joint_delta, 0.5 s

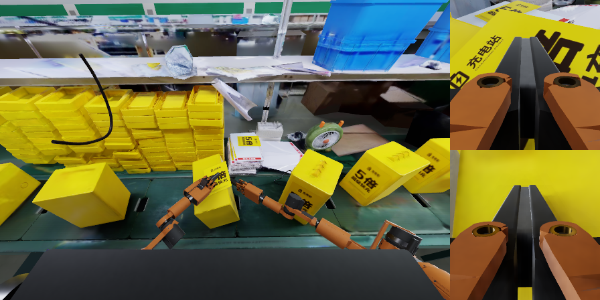R joints 130 -68 -154 -71 -11 -9 145, 537 -25 206, 63 76 -13, -7 -11 -99, 0. L joints -78 -90 135 -105 29 23 -14, 521 46 270, 79 -56 -25, -60 -79 -12, 0. Torso joints 86. Base. Camera 54 -1 920, 71 1 -70, 0 -100 -1

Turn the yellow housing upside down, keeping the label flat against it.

L501494495510504489500500 B500500500
